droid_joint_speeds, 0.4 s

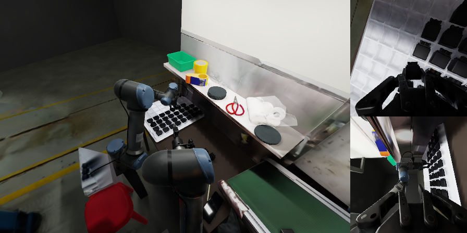R joints -29 -121 -129 70 95 89, 389 195 256, 39 92 0, 0 0 -100, 40. L joints -58 -114 -104 -41 97 6, 588 546 68, 10 19 -98, 44 -89 -13, 44. Camera 74 -312 972, 37 59 -71, 85 -53 0

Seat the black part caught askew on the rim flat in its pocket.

[0.00, 0.00, 0.00, 0.00, 0.00, 0.00, 0.54, 0.01, 0.06, 0.01, -0.06, -0.02, 0.02, 0.96]
